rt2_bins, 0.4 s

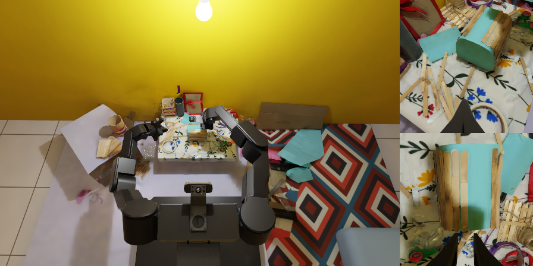R 586 -31 145, 17 20 -96, 99 1 17, 15. L 556 193 147, 40 -70 -59, -87 -49 0, 0. Camera -115 -2 1321, 49 0 -87, 0 -100 1

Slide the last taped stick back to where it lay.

0 128 129 128 128 128 128 215 128 128 128 128 128 128 255
